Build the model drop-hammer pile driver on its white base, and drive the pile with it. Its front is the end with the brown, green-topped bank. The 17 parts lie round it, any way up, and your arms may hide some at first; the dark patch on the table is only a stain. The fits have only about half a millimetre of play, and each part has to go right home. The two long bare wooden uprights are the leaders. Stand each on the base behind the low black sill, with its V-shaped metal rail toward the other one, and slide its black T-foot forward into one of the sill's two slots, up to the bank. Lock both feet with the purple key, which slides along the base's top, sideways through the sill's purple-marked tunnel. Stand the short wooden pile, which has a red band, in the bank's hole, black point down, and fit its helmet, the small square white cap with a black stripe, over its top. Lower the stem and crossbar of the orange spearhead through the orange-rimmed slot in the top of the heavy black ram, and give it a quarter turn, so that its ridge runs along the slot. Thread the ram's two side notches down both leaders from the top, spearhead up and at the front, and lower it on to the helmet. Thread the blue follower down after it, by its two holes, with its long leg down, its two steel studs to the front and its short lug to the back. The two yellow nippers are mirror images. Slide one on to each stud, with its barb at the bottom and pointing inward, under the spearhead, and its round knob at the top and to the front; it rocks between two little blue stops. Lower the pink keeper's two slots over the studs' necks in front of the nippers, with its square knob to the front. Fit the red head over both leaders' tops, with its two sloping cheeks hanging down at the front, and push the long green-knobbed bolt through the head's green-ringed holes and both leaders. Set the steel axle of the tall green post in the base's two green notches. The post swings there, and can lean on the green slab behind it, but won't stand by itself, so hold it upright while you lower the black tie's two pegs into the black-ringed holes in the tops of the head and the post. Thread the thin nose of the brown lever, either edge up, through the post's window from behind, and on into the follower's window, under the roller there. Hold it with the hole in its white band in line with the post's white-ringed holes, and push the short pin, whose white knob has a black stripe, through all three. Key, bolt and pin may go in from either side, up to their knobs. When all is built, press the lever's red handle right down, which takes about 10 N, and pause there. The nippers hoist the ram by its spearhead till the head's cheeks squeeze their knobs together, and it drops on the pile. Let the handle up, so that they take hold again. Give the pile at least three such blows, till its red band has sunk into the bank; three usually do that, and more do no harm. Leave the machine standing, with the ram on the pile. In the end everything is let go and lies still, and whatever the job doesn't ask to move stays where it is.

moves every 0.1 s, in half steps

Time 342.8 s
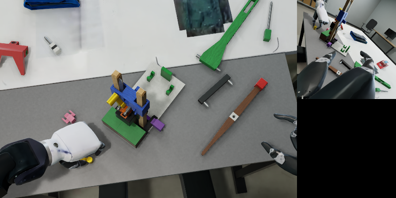C575 R566710287411516542529449581057e638700206 L465749279514597478584500554027e394690234

L500510498
L498506500
hold
hold
hold
L498498502498500500470
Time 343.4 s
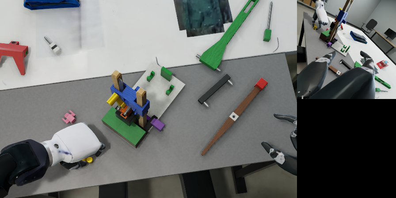C575 R566710287411516542529449581057e638700206 L465750279514597478584500554027e394691234

L498498502498500502470
L498498500498500502491
L500498500498500500491
L500498498498500500491
hold
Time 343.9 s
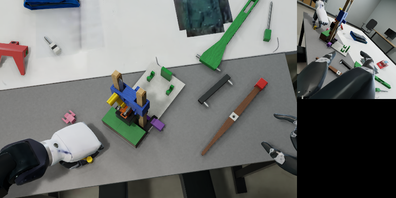C575 R566710287411516542529449581057e638700206 L465750279514596477584501554012e394691234

L502474500500502498491
L506452503
L534438501507504487491
L560436502510504475491
L573450493511506467491
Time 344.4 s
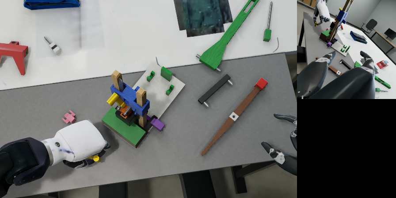C575 R566710287411516542529449581057e638700206 L470741278521595479585493553012e393689235

L571466491511506465491
L553484489506504474491
L552482485504504474491
L561472488509504469491
L547478488506504476491
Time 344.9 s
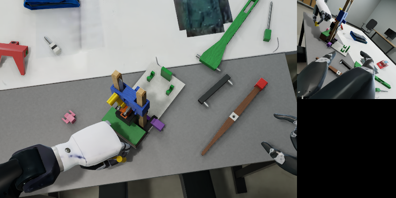C575 R566710287411516542529449581057e638700206 L485733277544588485581467549012e396695234

L545476486506502474491
L551462487509502465491
L556454483510502459491e513532489
L552454483508500461491e515534487
L543454490508496463491
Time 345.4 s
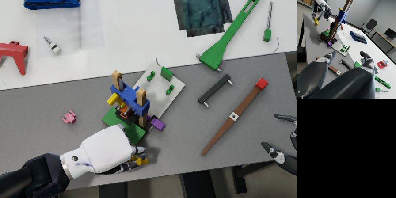C575 R566710287411516542529449581057e638700206 L498722274570571491566440545012e399703231

L539454496508492461491
L529456507508486463491
L525460512506482462491
L514464517505480464491
L508466519503480464491e526542476
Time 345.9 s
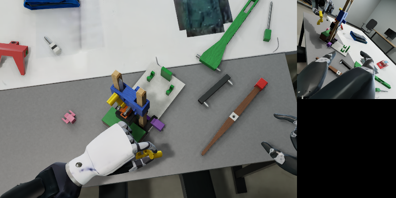C575 R566710287411516542529449581057e638700206 L504711277589545505538420546012e405714226

L500468522503476466491
L494470522503474468491
L486474519503474468491
L480476518503474468491
L472480519503472470491
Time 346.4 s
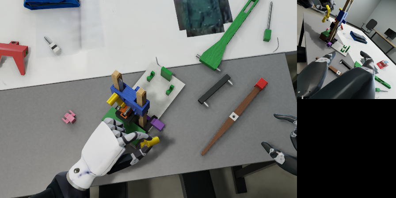C575 R566710287411516542529449581057e638700206 L501703282595519526504412547012e412723219

L466484521501470470491
L460488518501470472491
L456492514501468472491
L451496511500466474491
L451500509500468478491
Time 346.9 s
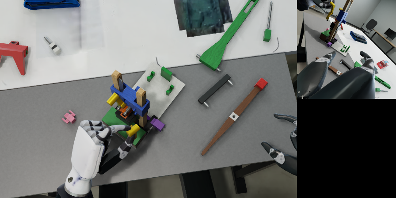C575 R566710287411516542529449581057e638700206 L491699287587496550472414543012e419731210

L465502505499480486491
L473506506499482488491
L471504509499480488491
L473504508499482488491
L482504504501488492491
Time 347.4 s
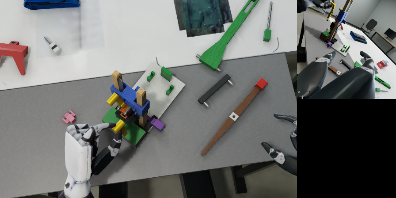C575 R566710287411516542529449581057e638700206 L485700288578488562457418538012e425735205

L493504507500492498491e525512488
L501502512e524512496
L505500515
L505498513502498498491
L507498513
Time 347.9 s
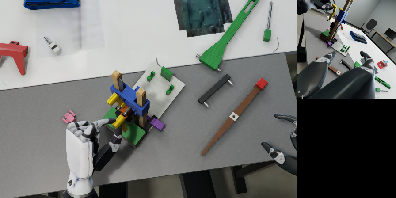C575 R566710287411516542529449581057e638700206 L485701291576488564455419537012e428737205

L505496509
L502496504
L500496500
hold
hold
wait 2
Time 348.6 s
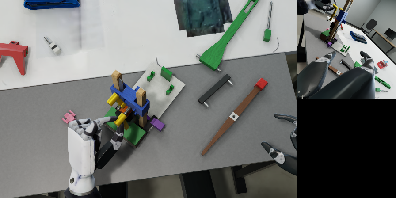C575 R566710287411516542529449581057e638700206 L486701292576487564455419537012e429737206

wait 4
L500498500502498498491
L500498502
L502500502
L502498502502498498491
L502498504
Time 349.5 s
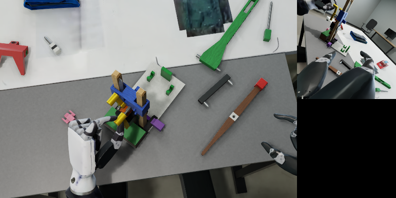C575 R566710287411516542529449581057e638700206 L486700292575485565454419535012e431738206

L504498504
L504498504e516506500
L505500507e516506500
L505502509
L505504507
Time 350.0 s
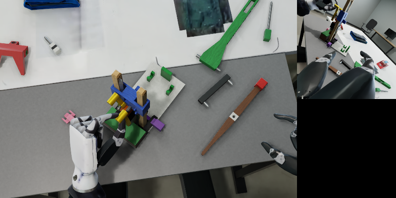C575 R566710287411516542529449581057e638700206 L487700293574484565453419534012e433738207

L505502507
L505502507
L507500509
L507500509
L507500507
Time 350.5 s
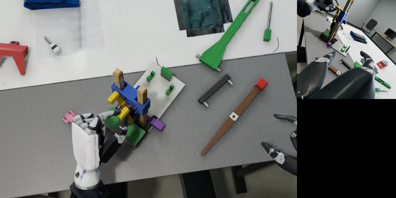C575 R566710287411516542529449581057e638700206 L488700295574484565453419534012e434739208

L504500504
hold
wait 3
L506500505
L509500509
L507500509
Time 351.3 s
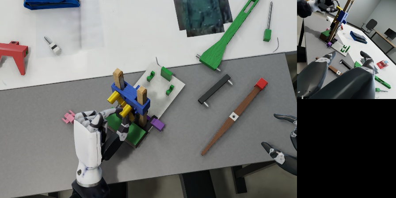C575 R566710287411516542529449581057e638700206 L489700296574484565453419534012e435739210

L507498509
L505498509
L507498509
L507500509
L507498509
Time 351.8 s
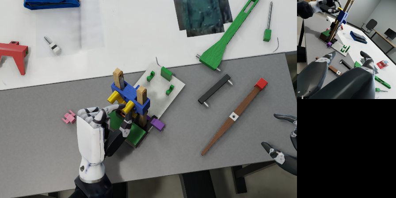C575 R566710287411516542529449581057e638700206 L490700298574484565453419534012e436739211

L504498504
L500500500
hold
L500500498
L498502498
L498502496
L498502498
L498502498498500500524
L498502498498500500524
L498502498500500500516
L500504500500500500505
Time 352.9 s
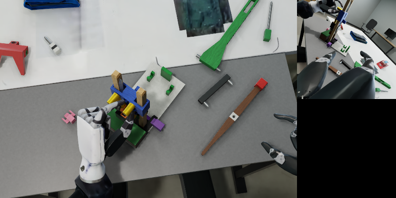C575 R566710287411516542529449581057e638700206 L490699298574484565453418533027e436739211

hold
hold
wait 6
L481504486
L462508472
L439508490497500508500
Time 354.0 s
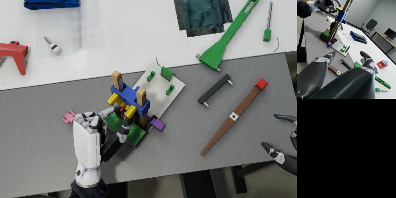C575 R566710287411516542529449581057e638700206 L487701295575485564454418534027e433738209

L426502513497500514500
L446496517499500512500
L457498532496504518500
L457504548490510525500
L464498539494504522500
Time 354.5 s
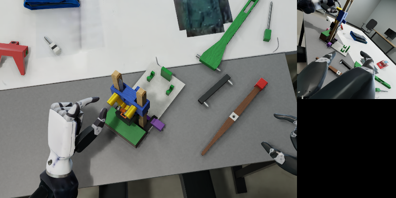C575 R566710287411516542529449581057e638700206 L476703300579497562465416541027e420732210

L485510533492506521500
L509536533480512524500
L513550533475514528500
L507546533477514528500
L503550530475512528500
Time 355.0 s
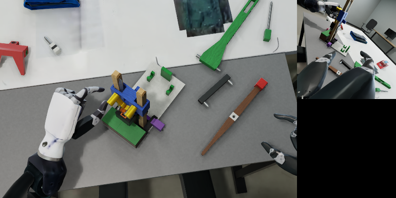C575 R566710287411516542529449581057e638700206 L477713308582526550490419558027e412724218

L501550528475512528500
L496548524473512528500
L492548521473512528500
L484544519475510528500
L480544516473510528500
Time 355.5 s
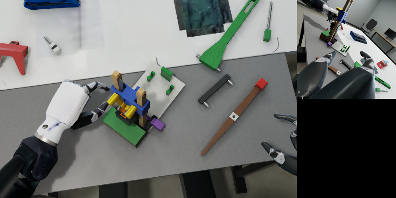C575 R566710287411516542529449581057e638700206 L476727312577555531515437576027e406715226

L475540514473510528500
L473536513473510528500
L467530511473510526500
L463524511473510526500
L457518506473510526500
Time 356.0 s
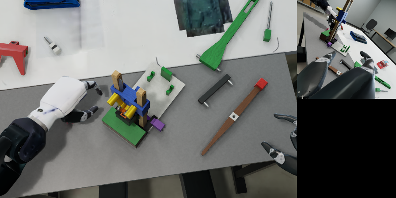C575 R566710287411516542529449581057e638700206 L469739312564577506535464587027e402706234

L455512504472510523500
L450506499472510523500
L448500499472508523500
L444494495472508523500
L448488493476506522500
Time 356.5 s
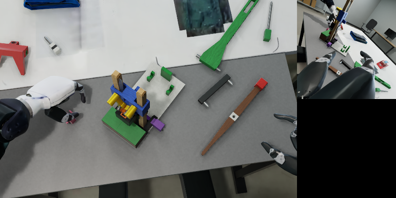C575 R566710287411516542529449581057e638700206 L457742309547586479546497588027e400695240

L462486500487504515500
L472494497489502511500
L477504490485502509500
L479506488487502509500
L486500495493502505500
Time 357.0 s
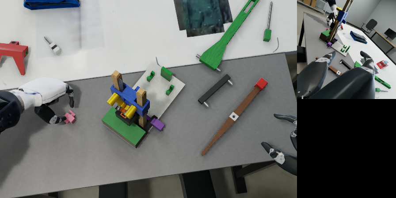C575 R566710287411516542529449581057e638700206 L451743307538587468548511587027e399690243

L498502498
L502508498
L502512496
L502514496
L505516494
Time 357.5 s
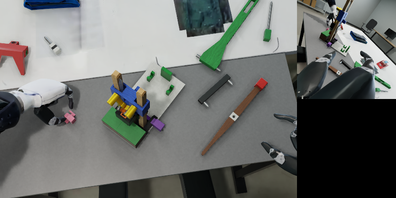C575 R566710287411516542529449581057e638700206 L451745306538587467548512587027e399690243

L505514494
L502508496
hold
hold
hold
L504506498
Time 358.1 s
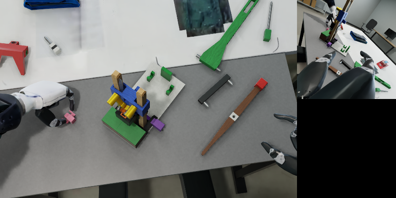C575 R566710287411516542529449581057e638700206 L451746305538587467548512587027e399691242

L506510499498500500500
L507514495
L507514495
L505516494
L504516496
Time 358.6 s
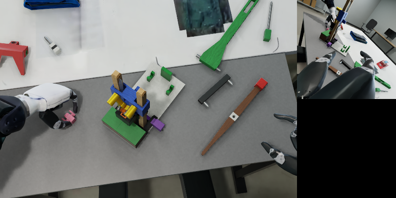C575 R566710287411516542529449581057e638700206 L452748305538586466549512586027e400693242

L502510496
L498504498
hold
hold
L498500500500498502470
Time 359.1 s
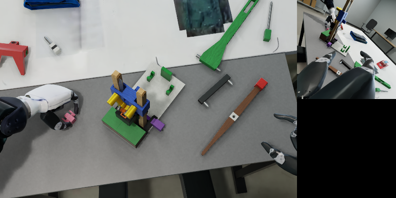C575 R566710287411516542529449581057e638700206 L453750304538586466549513586027e400693242

L498500500500498502470
L498500500500498500491
L498502500500498500491
L498502500500498500491
hold
L500478500
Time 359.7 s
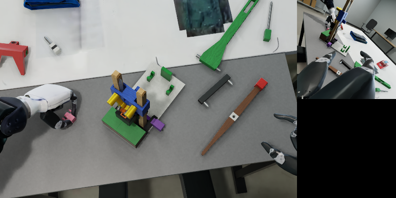C575 R566710287411516542529449581057e638700206 L453750304538586467547513587013e400693242

L502454502
L519438508509498489491
L539430518520496476491
L547446514523494470491
L546466506521492470491
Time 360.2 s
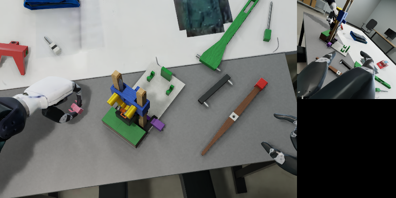C575 R566710287411516542529449581057e638700206 L459737307551584479545495589013e398693239

L544472502519490468491
L540470502519490468491
L536466501519488468491
L532462499519488468491
L526460498517486467491
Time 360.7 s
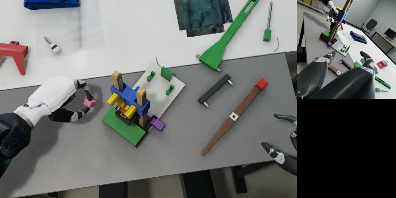C575 R566710287411516542529449581057e638700206 L466730309570571498532471590013e398700233

L520458498517486467491
L512456499517484467491
L508454497517484467491
L503452494515482467491
L497452494515482469491
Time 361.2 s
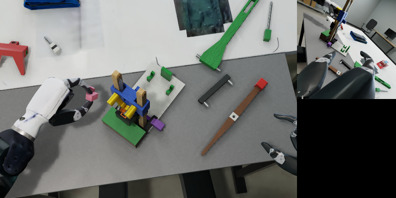C575 R566710287411516542529449581057e638700206 L469717309586547521507449586013e400709224

L489452493515480469491
L485452491515480469491
L477454488515480469491
L473454487515478469491
L467456487513478469491
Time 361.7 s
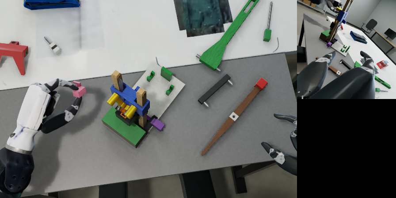C575 R566710287411516542529449581057e638700206 L463705308588521543477439576013e403717215

L465456483513478469491
L464460481511476469491
L466466479509478469491
L486480475503484464491
L502492474500488462491e556550465
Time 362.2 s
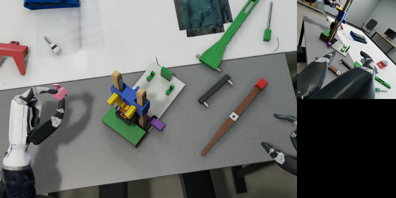C575 R566710287411516542529449581057e638700206 L456697303581495559449444565013e409725206

L527504474496496459491e567554470
L538510475494498457491
L544510476492500459491
L546510476490502459491
L546508476488502459491
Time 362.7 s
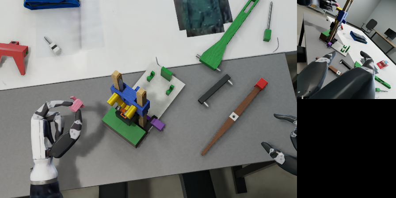C575 R566710287411516542529449581057e638700206 L465700298574473562433468567013e425735200

L545508474488500459491
L543506474490500459491
L542506476488502459491
L542506476486502458491e562518482
L540504478488500461491e558514483
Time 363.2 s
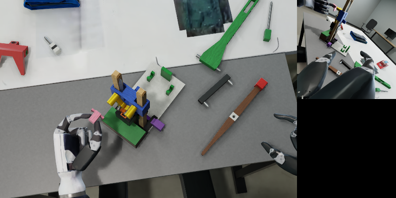C575 R566710287411516542529449581057e638700206 L474702292562457566427499568013e441741195

L530500485492502475491
L527500490494502479491
L525498494494500479491
L524500496492500479491e526504504
L520498502495502485491e507502515
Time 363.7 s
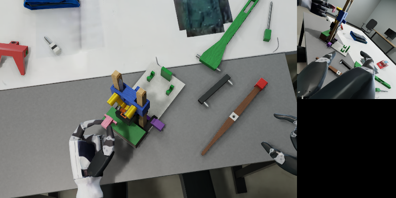C575 R566710287411516542529449581057e638700206 L480703290554452569428516567013e449743194

L517494508
L513492513
L511492513
L511494515e493498528
L509496511e490498525
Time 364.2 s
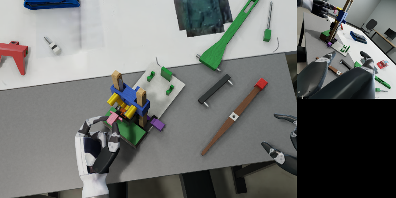C575 R566710287411516542529449581057e638700206 L483703293554452569428517568013e450743197

L507494507
L502494504
L500496502
L500496502
hold
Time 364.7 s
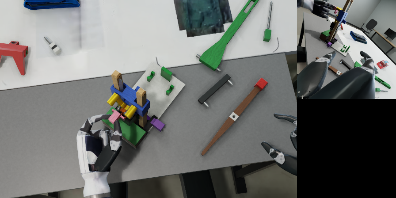C575 R566710287411516542529449581057e638700206 L483702293554451568429517568013e449743199

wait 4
L502498504
L505498509500498500491
L507500511
L509500511
L509498511
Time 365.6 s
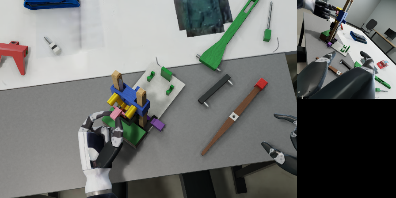C575 R566710287411516542529449581057e638700206 L484702295553451569429517568013e450743201

L509498509
L509498509
L507500509e499498514
L507498507e497498514
L508498505
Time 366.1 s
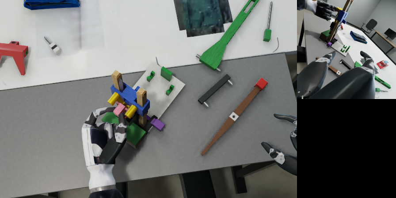C575 R566710287411516542529449581057e638700206 L486702297553451569428518568013e450743204

L504498502
hold
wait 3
L502498500500498502491
L502502498
L502506498
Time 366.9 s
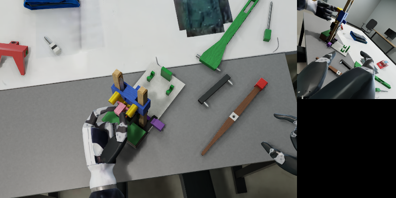C575 R566710287411516542529449581057e638700206 L486702297553451569428517567013e450743204

L500510498
L498512500
L498514500
L500514498
L502518498
